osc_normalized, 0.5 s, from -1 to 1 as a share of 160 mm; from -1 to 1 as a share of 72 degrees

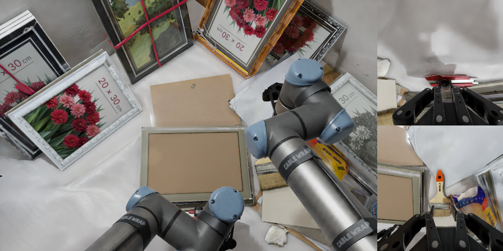R 536 -157 116, -20 -6 -98, 31 -95 0, 50. L 299 5 30, 0 0 -100, -6 100 0, 23. Camera 210 77 972, 38 5 -93, 13 -99 0

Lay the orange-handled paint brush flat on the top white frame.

[0.083, 0.053, -0.199, 0.006, -0.001, -0.006, -0.14, -0.043, -0.001, 0.248, -0.003, 0.004, 0.032, 1.00]
